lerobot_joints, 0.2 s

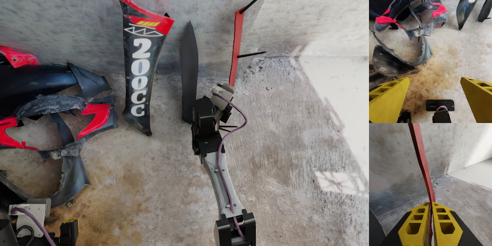R joints 12 142 119 -3 44 12, 661 -208 169, 78 -54 -31, -54 -83 10, 3. L joints 13 76 96 -84 6 12, 270 272 310, 46 -1 -89, -1 -100 1, 94. Camera 342 -23 1026, 24 -5 -97, -1 -100 5
{"right_j1.pos": 11.7, "right_j2.pos": 141.5, "right_j3.pos": 119.1, "right_j4.pos": -2.8, "right_j5.pos": 44.0, "right_j6.pos": 12.0, "right_grip.pos": 4, "left_j1.pos": 12.6, "left_j2.pos": 75.9, "left_j3.pos": 96.4, "left_j4.pos": -83.6, "left_j5.pos": 6.5, "left_j6.pos": 11.8, "left_grip.pos": 100}

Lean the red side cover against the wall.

{"right_j1.pos": 12.5, "right_j2.pos": 144.7, "right_j3.pos": 120.5, "right_j4.pos": -3.9, "right_j5.pos": 44.9, "right_j6.pos": 11.7, "right_grip.pos": 0, "left_j1.pos": 12.6, "left_j2.pos": 75.9, "left_j3.pos": 96.4, "left_j4.pos": -83.6, "left_j5.pos": 6.5, "left_j6.pos": 11.8, "left_grip.pos": 100}
